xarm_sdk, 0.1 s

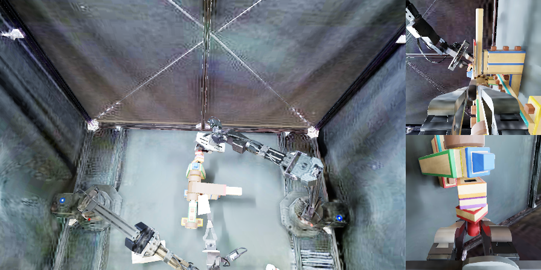R 258 16 133, 8 54 -84, 10 83 54, 14. L -73 -39 134, 100 -2 0, 0 0 -100, 10. Camera -220 6 1246, 44 0 -90, 3 -100 2
right.set_servo_cartesian([257.9, 15.9, 133.3, 147.2, 0.6, 172.6])
right.set_gripper_position(198)
left.set_servo_cartesian([-73.1, -39.5, 133.9, -89.8, 0.1, -90.9])
left.set_gripper_position(143)

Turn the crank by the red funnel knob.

right.set_servo_cartesian([254.0, 11.7, 109.6, 149.9, -0.1, 173.2])
right.set_gripper_position(0)
left.set_servo_cartesian([-73.2, -39.4, 133.8, -89.8, 0.1, -90.9])
left.set_gripper_position(0)
